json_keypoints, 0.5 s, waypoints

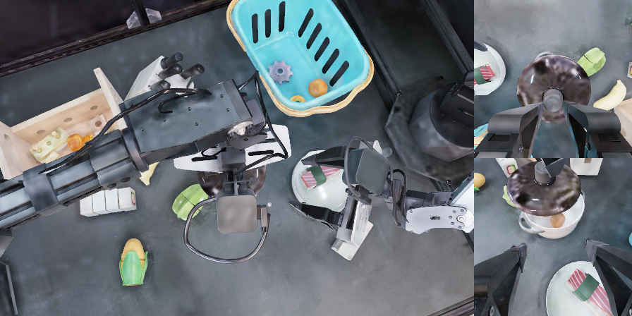R -17 -149 116, 55 66 -51, 76 -64 0, 63. L 52 -54 138, 0 0 -100, 25 97 0, 26. Camera -97 -1 704, 25 -10 -96, -35 -94 1
{"right": {"points": [-83.4, -228.3, 176.7, -48.6, -122.3, 116.2, 14.6, -175.5, 115.8]}, "left": {"points": [52.1, -54.2, 257.9, 57.7, -31.8, 138.0, 46.3, -75.9, 137.9]}}

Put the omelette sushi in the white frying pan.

{"right": {"points": [-81.6, -229.2, 176.3, -46.4, -122.7, 116.9, 17.2, -175.8, 117.1]}, "left": {"points": [56.1, -53.4, 257.6, 58.4, -44.7, 137.6, 53.4, -64.1, 137.7]}}
